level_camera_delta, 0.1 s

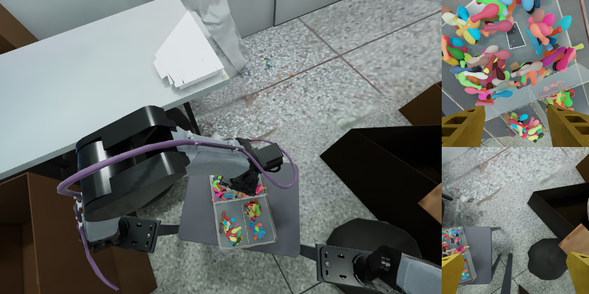R 382 244 178, 8 87 48, 99 -2 -14, 93. L 14 631 130, -3 100 -1, 94 2 -34, 55. Camera 561, -6 92 38, 100 7 0

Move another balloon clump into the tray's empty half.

R500500500 L480512528501528498508
